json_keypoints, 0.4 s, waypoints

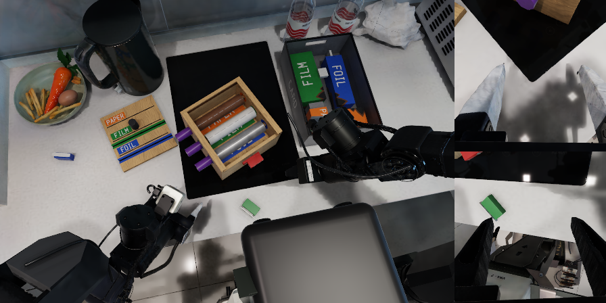R 255 -158 130, 18 29 -94, -6 -95 -31, 62. L 275 112 71, 55 -53 -65, -69 -73 1, 61. Camera 162 40 743, 29 -7 -96, -24 -97 0
{"right": {"points": [233.9, -193.0, 242.8, 257.4, -119.3, 142.4, 252.3, -196.8, 117.4]}, "left": {"points": [209.2, 175.5, 149.1, 247.4, 82.8, 71.6, 303.4, 141.9, 71.2]}}

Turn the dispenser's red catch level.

{"right": {"points": [237.9, -179.6, 234.4, 258.1, -103.1, 135.3, 242.6, -178.8, 107.7]}, "left": {"points": [230.6, 220.4, 155.8, 274.4, 130.7, 77.6, 326.7, 194.2, 77.3]}}
